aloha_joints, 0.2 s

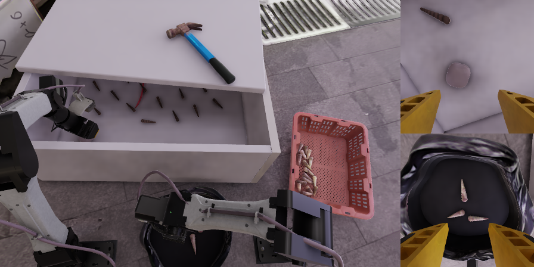R joints 75 109 71 -51 -1 2, 81 24 158, -1 2 -100, 96 -27 -2, 52. L joints 11 124 83 -43 9 35, 415 367 123, 14 -13 -98, -42 -91 6, 75. Camera 13 12 926, 43 -8 -90, -4 -100 7
[0.189, 2.155, 1.443, -0.745, 0.160, 0.613, 0.80, 1.318, 1.911, 1.245, -0.885, -0.011, 0.033, 0.55]

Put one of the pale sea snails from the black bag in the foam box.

[0.210, 2.187, 1.516, -0.792, 0.146, 0.627, 0.81, 1.348, 1.977, 1.225, -0.821, 0.013, 0.011, 0.56]
